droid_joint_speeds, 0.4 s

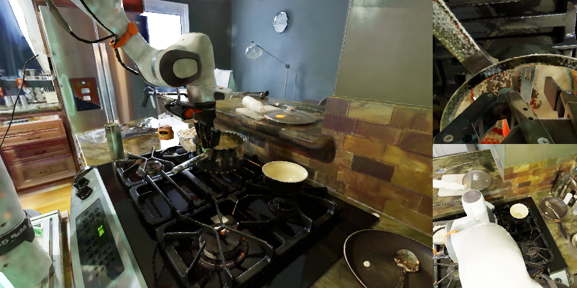R joints 9 1 -6 -135 -2 142 8, 528 20 112, 8 0 -100, 9 100 0, 34. Camera 170 -539 394, 53 77 -36, 82 -57 -1

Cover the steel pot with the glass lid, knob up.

[0.00, -0.11, 0.00, 0.05, -0.02, -0.15, 0.01, 0.61]
